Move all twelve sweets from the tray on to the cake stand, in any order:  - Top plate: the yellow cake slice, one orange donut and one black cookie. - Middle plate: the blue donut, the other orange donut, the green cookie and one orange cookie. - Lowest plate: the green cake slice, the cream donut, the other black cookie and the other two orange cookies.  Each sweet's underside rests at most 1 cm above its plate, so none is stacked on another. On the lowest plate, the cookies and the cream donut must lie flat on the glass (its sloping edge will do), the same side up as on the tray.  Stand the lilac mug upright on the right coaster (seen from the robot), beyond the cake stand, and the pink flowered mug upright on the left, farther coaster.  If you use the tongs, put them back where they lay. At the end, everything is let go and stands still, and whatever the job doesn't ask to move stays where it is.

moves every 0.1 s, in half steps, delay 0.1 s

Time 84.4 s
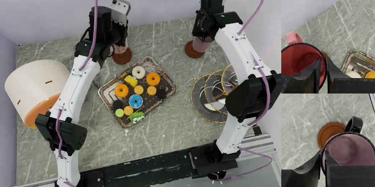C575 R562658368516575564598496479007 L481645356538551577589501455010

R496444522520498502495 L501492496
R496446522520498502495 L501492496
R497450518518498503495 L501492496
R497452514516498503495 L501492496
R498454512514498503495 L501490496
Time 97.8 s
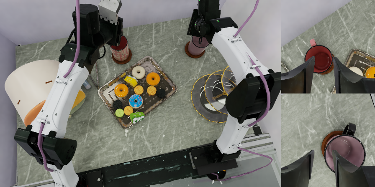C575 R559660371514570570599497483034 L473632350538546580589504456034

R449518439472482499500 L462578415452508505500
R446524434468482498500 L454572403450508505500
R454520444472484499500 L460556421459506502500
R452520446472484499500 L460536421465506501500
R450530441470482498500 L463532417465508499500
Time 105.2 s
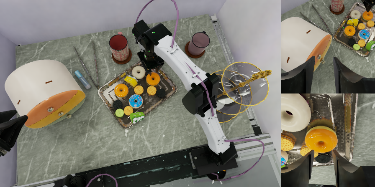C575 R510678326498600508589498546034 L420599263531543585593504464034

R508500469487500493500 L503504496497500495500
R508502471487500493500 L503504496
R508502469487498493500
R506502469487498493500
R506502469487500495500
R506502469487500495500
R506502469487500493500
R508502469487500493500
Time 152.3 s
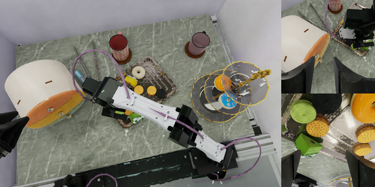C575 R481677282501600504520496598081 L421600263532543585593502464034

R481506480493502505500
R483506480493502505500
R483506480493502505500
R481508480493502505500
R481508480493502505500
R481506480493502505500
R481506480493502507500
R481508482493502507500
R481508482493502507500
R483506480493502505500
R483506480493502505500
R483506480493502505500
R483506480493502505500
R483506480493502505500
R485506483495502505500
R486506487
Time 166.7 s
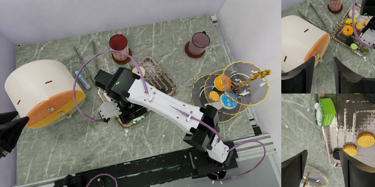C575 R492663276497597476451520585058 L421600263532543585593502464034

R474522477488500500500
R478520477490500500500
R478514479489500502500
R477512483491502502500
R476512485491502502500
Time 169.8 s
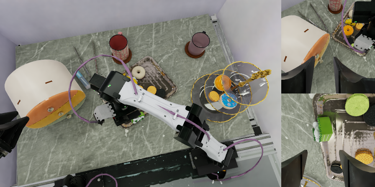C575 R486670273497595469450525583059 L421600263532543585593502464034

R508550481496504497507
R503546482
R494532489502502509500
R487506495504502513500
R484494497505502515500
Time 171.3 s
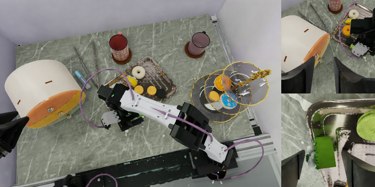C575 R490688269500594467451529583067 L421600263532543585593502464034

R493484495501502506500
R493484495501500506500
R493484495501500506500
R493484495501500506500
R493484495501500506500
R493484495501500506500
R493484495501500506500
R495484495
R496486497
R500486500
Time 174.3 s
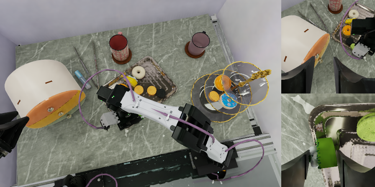C575 R488687268497594467451527583044 L421600263532543585593502464034

R502494502500500500488
R502494502500500500488
R502496500500500500488
R502498500500500500488
R502498500500500500494
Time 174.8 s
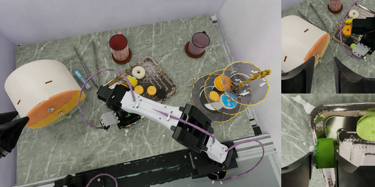C575 R488686268497594467451527583033 L421600263532543585593502464034

R502498500500500500494
R502498500500500498494
R502500500500500498504
hold
R498476508
R493450513
R506416520501498494500
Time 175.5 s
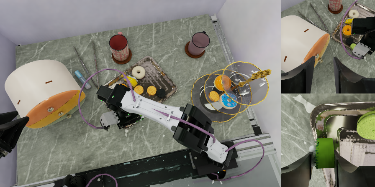C575 R488685268497594467451527583033 L421600263532543585593502464034

R524400521501496486500
R570436508499492471500
R604474498499490461500
R626508490501486453500
R624504492508484461500
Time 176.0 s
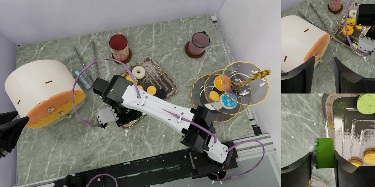C575 R492670269502595468452529583033 L421600263532543585593502464034

R613492498516482472500
R608486501520480480500
R572490508519482487500
R565498511518482489500
R567504511521480488500
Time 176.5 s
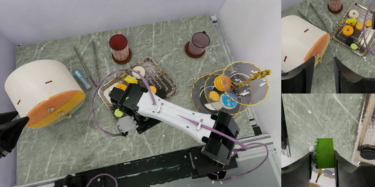C575 R512667265518594472452533581033 L421600263532543585593502464034

R589508503522478484500
R566502507519480487500
R562498508520480490500
R566502507521478488500
R587506501522476484500
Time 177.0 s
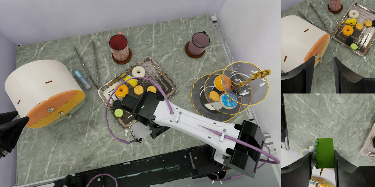C575 R526666263524596483448528581033 L421600263532543585593502464034

R566504505517480485500
R564500508519480487500
R568504509519478485500
R589508503520476481500
R568504507517478485500
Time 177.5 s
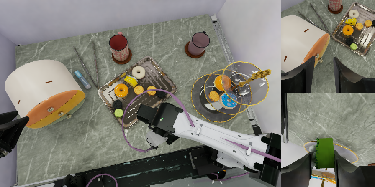C575 R541666260530595493443523579033 L421600263532543585593502464034

R565502513517476485500
R569504513518476483500
R590508509519474477500
R569502511516478481500
R567504521516476481500
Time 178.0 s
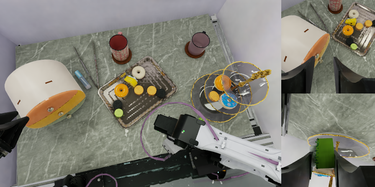C575 R556666258533594503438519576033 L421600263532543585593502464034

R572508528514476480500
R592516532515474476500
R570508530512478480500
R556514550510482482500
R547524564507484483500
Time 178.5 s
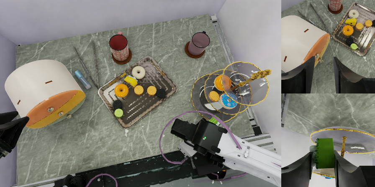C575 R569669259535593513432516572033 L421600263532543585593502464034

R553534574505488483500
R544530568505484485500
R527528560505480487500
R517530550505480487500
R517530540503482484500
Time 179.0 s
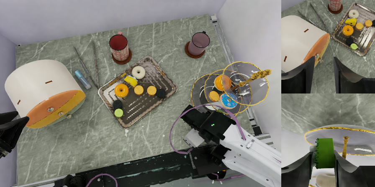C575 R577674267537592514433516572033 L421600263532543585593502464034

R518526534503486484500
R517522530501488484500
R517520526501490484500
R518518524499492484500
R520518522499492484500
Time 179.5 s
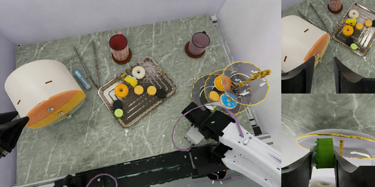C575 R578679271536592517430514570033 L421600263532543585593502464034

R520518520499494484500
R519514518499494484500
R518510514499494484500
R516506511499494484500
R518504510499494484500
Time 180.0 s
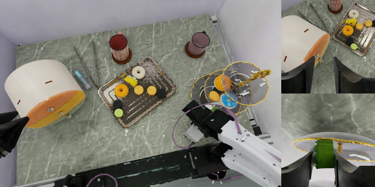C575 R578681273535592517430514570033 L421600263532543585593502464034

R519502508498494481500
R519502508498494481500
R519502506498494481500
R519502506497494483500
R519502506497496483500
R517502505497496483500
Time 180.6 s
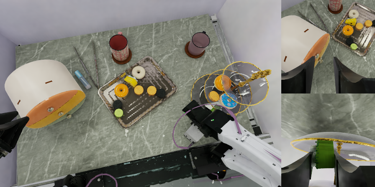C575 R578681273535592518429514569033 L421600263532543585593502464034

R517502505497496483500
R517502505497496483500
R517502505497496483500
R517502505497496483500
R517502505497496483500
R515502505499496485500
R511500506500496490500
R507500503501498494500
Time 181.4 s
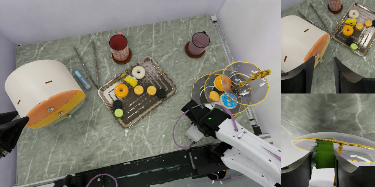C575 R580682273540590517429518568033 L421600263532543585593502464034

R506500503
R504500501
hold
hold
hold
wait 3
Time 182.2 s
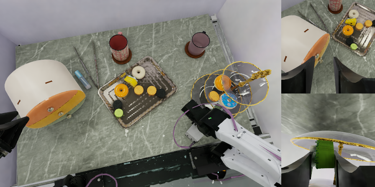C575 R580682274541589518429519568033 L421600263532543585593502464034

hold
hold
hold
R500500500500500500521
R500500500500500500521
R500500500500500500517
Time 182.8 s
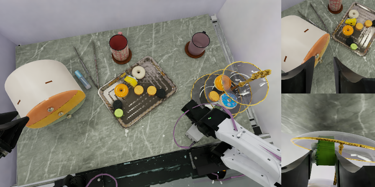C575 R581682274542589518429520568044 L421600263532543585593502464034

hold
R492478490
R483456480
R462432456
R441412436501502504500
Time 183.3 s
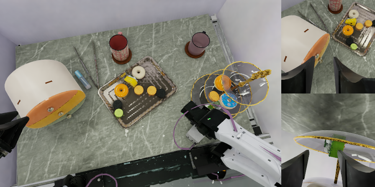C575 R580680272543589517428522566052 L421600263532543585593502464034

R432420430504518509500
R439434429504536513500
R464458444502542511500
R464470464504550513500
R461476480507554518500
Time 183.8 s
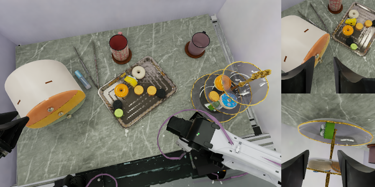C575 R566668265539590521430514570052 L421600263532543585593502464034

R446476496512556523500
R436478506513558527500
R435482512515558527500
R433484519515558527500
R430488525515560529500
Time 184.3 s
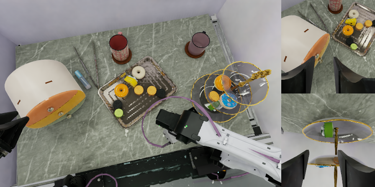C575 R557664267536592518452502588052 L421600263532543585593502464034

R427490531515558529500
R424492534516558532500
R421492538516558532500
R419494541516558532500
R418496545516558532500
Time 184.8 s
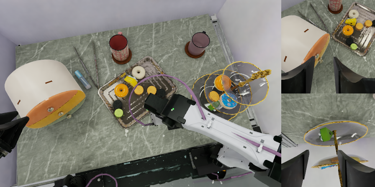C575 R545663275530594517481488598052 L421600263532543585593502464034

R417498547516558534500
R417500549516558534500
R417500551516558534500
R414502554516558534500
R416504557516558532500
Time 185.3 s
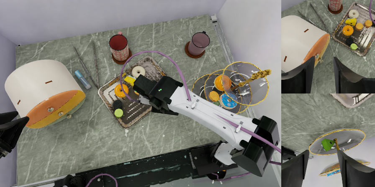C575 R533663285524595518514478597052 L421600263532543585593502464034

R416506557516558532500
R417506559516558534500
R417506559518558534500
R419506560517558536500
R419506562517558536500
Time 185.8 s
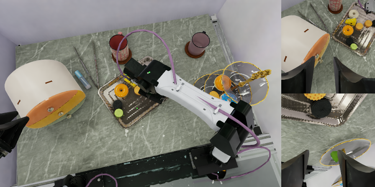C575 R521666297518596521545473585052 L421600263532543585593502464034

R421506562517558536500
R420504564517558536500
R422502564517556536500
R425500563517556536500
R428498563519556538500
